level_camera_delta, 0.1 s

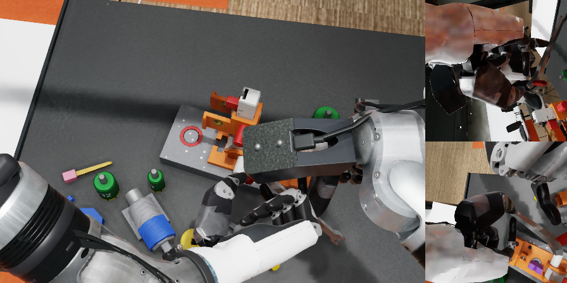R 110 618 188, -18 86 -47, -4 47 88, 7, tips 10 91 180, 0 115 178, -11 82 116, -28 85 117, -46 87 119. L 44 545 192, 5 37 93, -81 -52 26, 22, tips 6 -84 183, -4 -124 180, -16 -84 118, -33 -83 117, -51 -87 118. Camera 765, 0 91 41, 100 0 0

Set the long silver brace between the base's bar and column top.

R500500500500500500493t500500500i500500500 L499505494497501501506t500499500i500500500m500500500
